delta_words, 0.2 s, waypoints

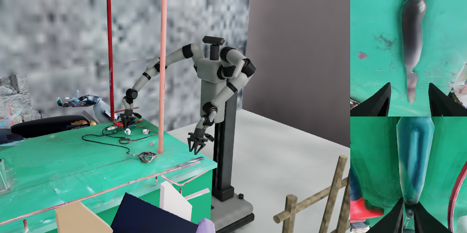R -340 802 1966, -20 96 -19, 70 0 -71, 11. L 99 753 1508, -29 94 -19, 55 0 -83, 41. Camera 817, 0 34 94, 100 0 0

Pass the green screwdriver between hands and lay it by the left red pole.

R right 11 up 1 away 10 tipaway 0 close 11 L right 0 open 1
